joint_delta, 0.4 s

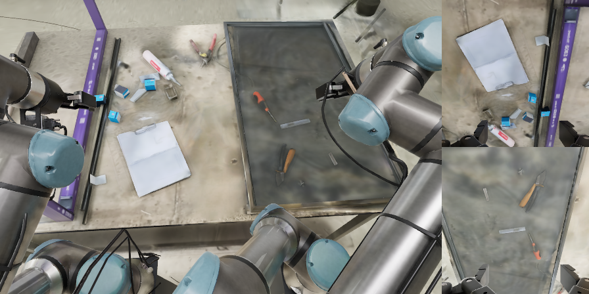R joints 46 -128 111 -96 -71 -42, 370 -335 427, 48 -2 -87, -2 100 -3, 88. L joints 72 -127 112 -103 -81 -16, 375 342 427, 49 2 -87, -1 100 1, 88. Camera -81 -10 934, 53 -2 -85, -6 -100 -1

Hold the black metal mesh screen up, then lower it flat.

R556504541439478554460
